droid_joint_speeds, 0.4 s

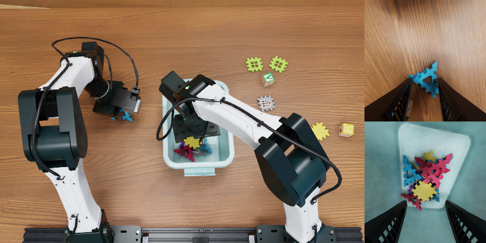R joints 43 118 88 -63 0 32, 275 3 66, -4 -3 -100, 18 -98 2, 70. L joints 4 124 84 -56 16 109, 368 225 22, -8 -29 -95, -97 25 0, 47. Camera 13 33 896, 34 1 -94, 0 -100 -1

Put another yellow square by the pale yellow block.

[0.00, 0.07, -0.15, 0.26, -0.02, 0.00, 0.28, 0.00, 0.01, 0.00, 0.00, 0.00, 0.00, 0.43]
